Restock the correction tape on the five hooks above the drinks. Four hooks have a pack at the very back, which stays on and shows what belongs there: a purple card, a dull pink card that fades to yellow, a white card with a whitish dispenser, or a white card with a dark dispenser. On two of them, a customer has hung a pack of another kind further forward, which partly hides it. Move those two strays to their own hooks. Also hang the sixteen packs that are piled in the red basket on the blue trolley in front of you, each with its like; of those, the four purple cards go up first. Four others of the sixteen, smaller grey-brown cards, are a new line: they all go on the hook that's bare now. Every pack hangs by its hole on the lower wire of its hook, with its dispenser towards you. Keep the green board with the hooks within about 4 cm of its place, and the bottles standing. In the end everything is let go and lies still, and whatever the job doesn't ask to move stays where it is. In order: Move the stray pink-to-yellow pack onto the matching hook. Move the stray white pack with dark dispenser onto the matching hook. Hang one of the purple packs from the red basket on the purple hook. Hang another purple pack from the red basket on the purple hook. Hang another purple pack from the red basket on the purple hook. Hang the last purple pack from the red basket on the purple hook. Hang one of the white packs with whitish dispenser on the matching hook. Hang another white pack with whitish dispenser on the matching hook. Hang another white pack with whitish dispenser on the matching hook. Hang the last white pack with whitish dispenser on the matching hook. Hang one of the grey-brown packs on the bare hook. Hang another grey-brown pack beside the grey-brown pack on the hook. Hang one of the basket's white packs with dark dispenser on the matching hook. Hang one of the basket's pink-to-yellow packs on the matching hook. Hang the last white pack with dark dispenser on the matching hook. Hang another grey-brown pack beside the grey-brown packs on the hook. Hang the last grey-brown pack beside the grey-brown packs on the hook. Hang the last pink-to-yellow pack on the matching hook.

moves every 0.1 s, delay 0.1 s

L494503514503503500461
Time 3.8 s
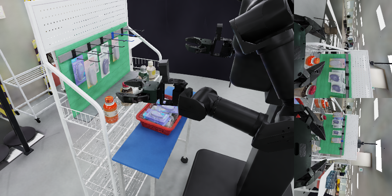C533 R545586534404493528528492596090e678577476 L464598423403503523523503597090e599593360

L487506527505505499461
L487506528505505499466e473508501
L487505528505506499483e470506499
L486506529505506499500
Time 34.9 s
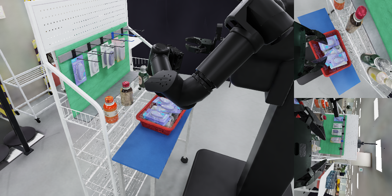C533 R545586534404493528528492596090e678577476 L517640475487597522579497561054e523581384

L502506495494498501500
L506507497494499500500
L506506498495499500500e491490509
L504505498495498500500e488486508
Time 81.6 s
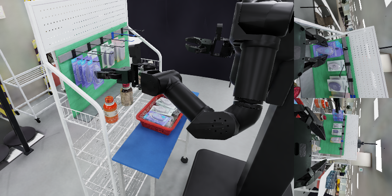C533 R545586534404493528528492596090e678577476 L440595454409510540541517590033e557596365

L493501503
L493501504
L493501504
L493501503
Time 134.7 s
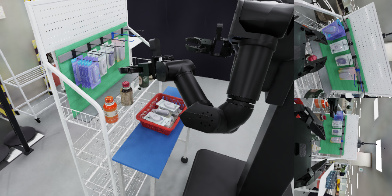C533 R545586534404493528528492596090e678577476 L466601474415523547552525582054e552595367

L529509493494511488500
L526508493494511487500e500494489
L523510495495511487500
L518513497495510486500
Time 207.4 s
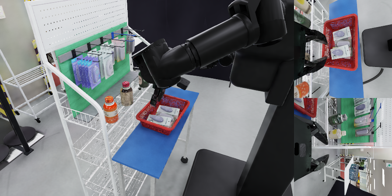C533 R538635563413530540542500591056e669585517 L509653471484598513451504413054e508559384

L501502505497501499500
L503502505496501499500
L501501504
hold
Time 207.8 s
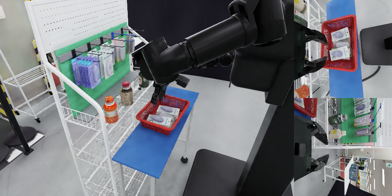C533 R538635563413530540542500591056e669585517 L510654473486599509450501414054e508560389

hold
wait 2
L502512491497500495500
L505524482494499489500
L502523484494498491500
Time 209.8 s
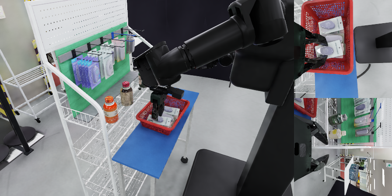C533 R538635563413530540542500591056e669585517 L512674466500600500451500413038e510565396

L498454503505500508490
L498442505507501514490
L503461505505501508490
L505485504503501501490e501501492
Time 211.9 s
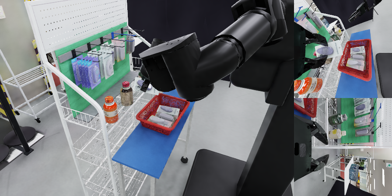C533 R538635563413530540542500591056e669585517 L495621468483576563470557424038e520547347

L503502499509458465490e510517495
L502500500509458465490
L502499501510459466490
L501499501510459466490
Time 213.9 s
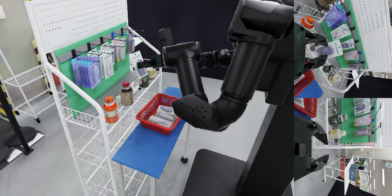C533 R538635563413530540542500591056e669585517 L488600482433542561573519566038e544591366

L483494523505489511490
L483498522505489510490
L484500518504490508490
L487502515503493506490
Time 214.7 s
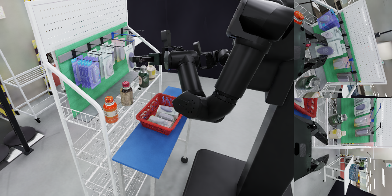C533 R538635563413530540542500591056e669585517 L476595495412516545548525584038e546597385

L494501506501496503490
L494499505502497503490
L495501504501497502490
L494499505501497502490
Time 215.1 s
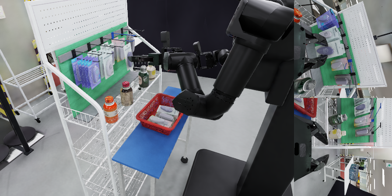C533 R538635563413530540542500591056e669585517 L474595497410512541543525587038e547598388

L495499505501497502490
L497500502e494497503
Le494497499
hold
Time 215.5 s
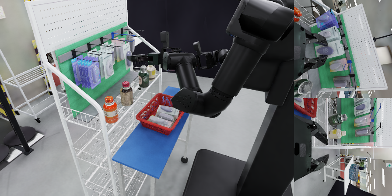C533 R538635563413530540542500591056e669585517 L472595499408510538539525589038e546598392

hold
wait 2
L497502501
L495502502
L495502502
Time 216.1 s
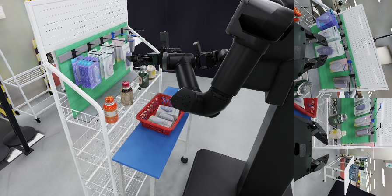C533 R538635563413530540542500591056e669585517 L471596499408510538539526589038e545597392

L496500503
L496500503
L495500503e491496500
L494501502e490495499
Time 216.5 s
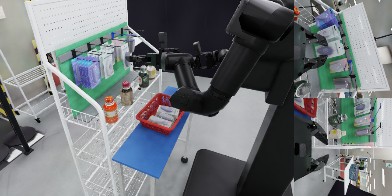C533 R538635563413530540542500591056e669585517 L470596500408510538539525589038e544597392

L493502502
L496502502
L499501502
hold
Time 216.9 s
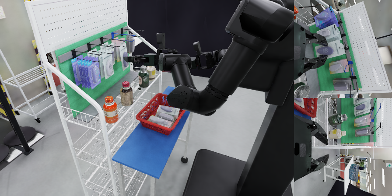C533 R538635563413530540542500591056e669585517 L467597500408509537539526589038e542596393

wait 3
L496502502
L492504504
L484503507
L479501509
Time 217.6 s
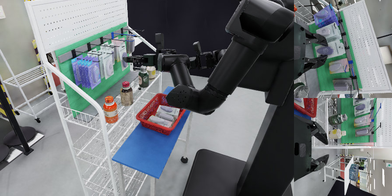C533 R538635563413530540542500591056e669585517 L465598502408510538539525588038e541595394

L479499507
L488500503e489494503
L490500503e489493501
L489500503
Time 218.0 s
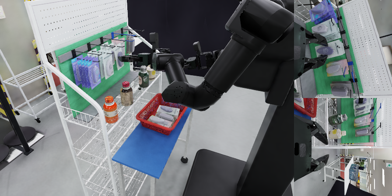C533 R538635563413530540542500591056e669585517 L459598505408510538539525589038e538593397

L490500503
L492501503
L492500503
L492500502
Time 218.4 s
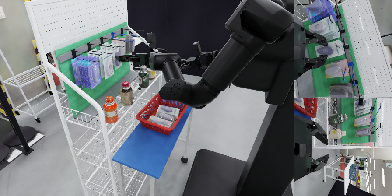C533 R538635563413530540542500591056e669585517 L456598506408509538539526588038e535592398

L493499503e491494501
L493500502e490493501
L495499500500500501517
L498501499500500500517
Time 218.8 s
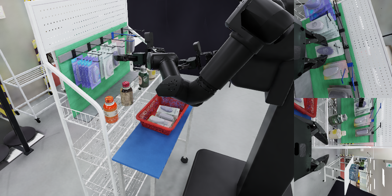C533 R538635563413530540542500591056e669585517 L453598507408509538539525589038e533590400

L500501499499500500515
L500501499499500500506
hold
hold
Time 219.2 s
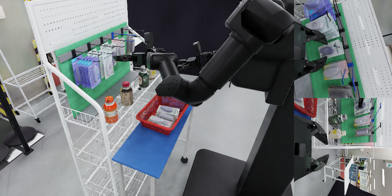C533 R538635563413530540542500591056e669585517 L453598507408509538539525588054e533590399

hold
hold
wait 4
L511501496
L522501491
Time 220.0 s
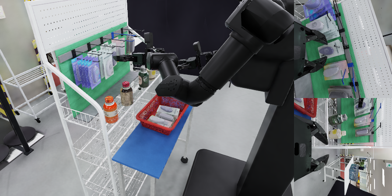C533 R538635563413530540542500591056e669585517 L453598507408509538539526588054e533590399

L531504488500502498490
L534503486499503497490
L535503485499504496492
L524501492500503497500
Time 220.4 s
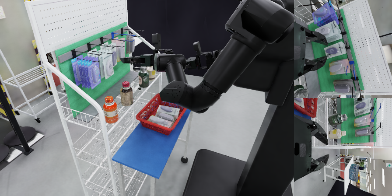C533 R538635563413530540542500591056e669585517 L463599502409512539541526588047e535592392

L523504491498505495500
L528507487496508491500
L526505487496508492500
L524503488497509491500
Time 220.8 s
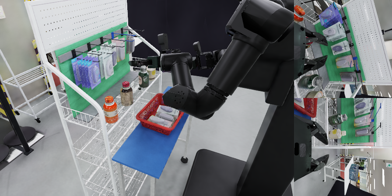C533 R538635563413530540542500591056e669585517 L476602497414523546551525582045e537592383

L527508487496512488500
L524509485495512487500
L521510487495511487500
L515513490495510486500
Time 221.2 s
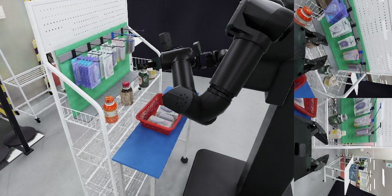C533 R538635563413530540542500591056e669585517 L487607492429541557568519570045e535589373

L511516491495510486500
L506517492496509486500
L504519492496509485500
L504520492495509485500
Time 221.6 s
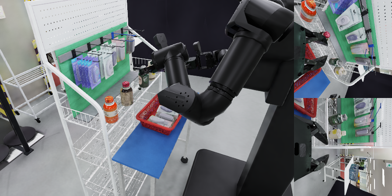C533 R538635563413530540542500591056e669585517 L493614489450559564581507558045e532584368

L502519492495508485500e491492501
L503520493495508485500e490493504
L504520493495509485500
L500512495491522507500
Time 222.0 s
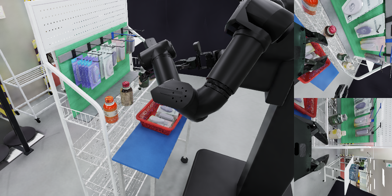C533 R538635563413530540542500591056e669585517 L497623486474572565589491545045e527579368

L496504497489535528500
L504497501489542535500
L507499501489543535500
L508502500488543535500
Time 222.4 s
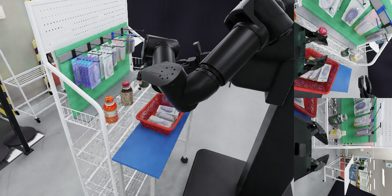C533 R538635563413530540542500591056e669585517 L494624485478573564595530498045e518567366

L508504499487543535500
L506504498487542535500
L504504497487542535500
L501505496487541535500
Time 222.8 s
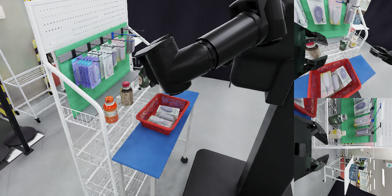C533 R538635563413530540542500591056e669585517 L496623486479573565557563447045e511553364

L499505495487541535500e494480501
L498504496487541535500e495483502
L497504496488540535500
L502514494489526515500
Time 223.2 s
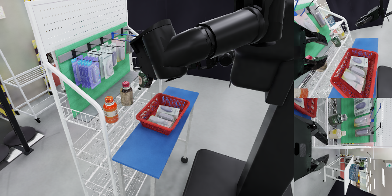C533 R538635563413530540542500591056e669585517 L497624485481574565470558424045e508543365

L508525491489512494500
L507529491486504492500
L506530490482500496500
L511529491481499499500
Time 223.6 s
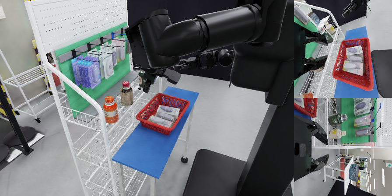C533 R538635563413530540542500591056e669585517 L499633482491583555456546423045e505539371

L509527491481498502500
L508525492483498502500
L508522493486498501500
L505518494488498501500e500511521
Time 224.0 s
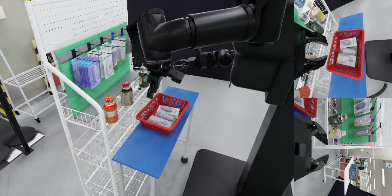C533 R538635563413530540542500591056e669585517 L504645478490595528459522412045e502541385

L504510497493499501500
L503508498495499500500
L502508497494499500500
L503508498494499501500
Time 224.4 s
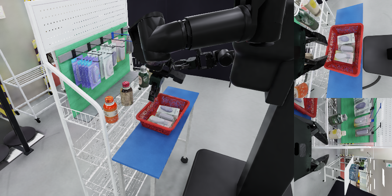C533 R538635563413530540542500591056e669585517 L506649476489598517461512409045e502544391

L503508498495499501500
L504508497495499500500
L502508497495499500500
L502507498495500501500
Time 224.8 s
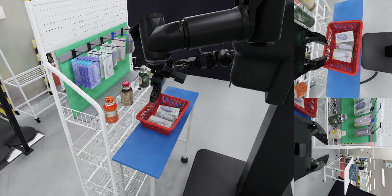C533 R538635563413530540542500591056e669585517 L507652475488599510462505408045e503545395

L501505498497500501500
L501503499
hold
hold
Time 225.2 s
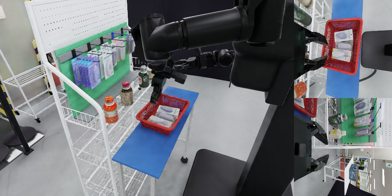C533 R538635563413530540542500591056e669585517 L508653475487599507462501408045e503546398

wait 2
L502513493500500495506
L505526486501500490506
L504531480501500488505
L504533484501500491500
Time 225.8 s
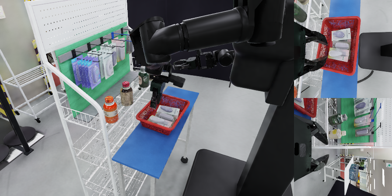C533 R538635563413530540542500591056e669585517 L509660472497600508462506408049e504549396

L502535489500500493500
L504523493500500495500
L500516498
L501517501
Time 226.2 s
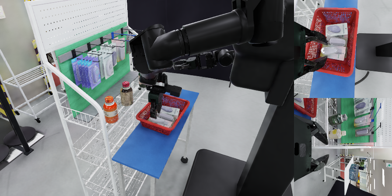C533 R538635563413530540542500591056e669585517 L510671468505599509463511408050e505553396

L503518501
L503516500
L501508501500501500468
L501503500499501500468
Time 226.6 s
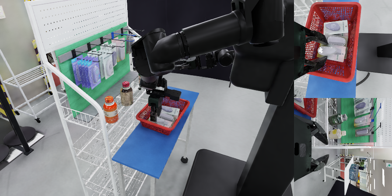C533 R538635563413530540542500591056e669585517 L510677468505599509463511408047e506557399

L501500501500500500475
L501500501500500500486e501503498
L501500500500500500486
L502500500500500500486
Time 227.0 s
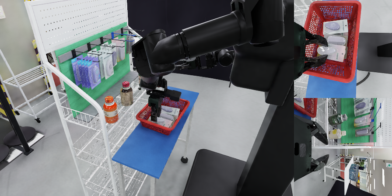C533 R538635563413530540542500591056e669585517 L510677468505599509462510408033e507557399

L501490499
L500480499
L497468502502500504490
L497461503504500507490
